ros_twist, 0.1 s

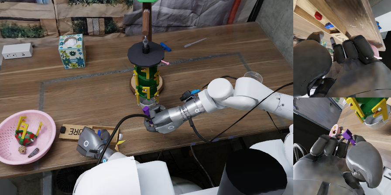R 369 61 171, 79 54 -31, 57 -82 2, 10, tips -71 -144 230, -70 -164 231, -35 -137 137, -14 -139 133, 0 -145 126. L 404 263 58, 58 -12 -81, 20 98 1, 23, tips -79 143 214, -77 174 214, -43 145 119, -22 148 117, -5 154 112. Camera -173 166 968, 61 -11 -78, -17 -99 0

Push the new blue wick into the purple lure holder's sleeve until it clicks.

right_twist: {linear: {x: 0.000, y: 0.000, z: 0.000}, angular: {x: 0.00, y: 0.00, z: 0.00}}
right_gripper: {position: 0.000}
right_thumb: {thumb_x: 0.000, thumb_y: 0.000, thumb_z: 0.000}
right_index: {index_x: 0.000, index_y: 0.000, index_z: 0.000}
right_middle: {middle_x: 0.000, middle_y: 0.000, middle_z: 0.000}
right_ring: {ring_x: 0.000, ring_y: 0.000, ring_z: 0.000}
right_little: {little_x: 0.000, little_y: 0.000, little_z: 0.000}
left_twist: {linear: {x: -0.003, y: -0.001, z: -0.057}, angular: {x: -0.02, y: 0.03, z: 0.07}}
left_gripper: {position: 0.022}
left_thumb: {thumb_x: 0.000, thumb_y: 0.000, thumb_z: 0.000}
left_index: {index_x: 0.000, index_y: 0.000, index_z: 0.000}
left_middle: {middle_x: 0.000, middle_y: 0.000, middle_z: 0.000}
left_ring: {ring_x: 0.000, ring_y: 0.000, ring_z: 0.000}
left_little: {little_x: 0.000, little_y: 0.000, little_z: 0.000}
